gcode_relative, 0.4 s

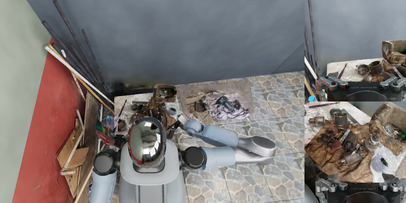R 339 -177 148, 48 31 -82, 71 -69 15, 103. L 292 206 160, 95 -15 -28, -15 -99 2, 103. Camera -121 -19 1339, 47 0 -88, -1 -100 -1

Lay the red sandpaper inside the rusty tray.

T1 G91 G1 X17.5 Y68.1 Z-6.4 A-8.5 B7.7 C10.7 S63.2
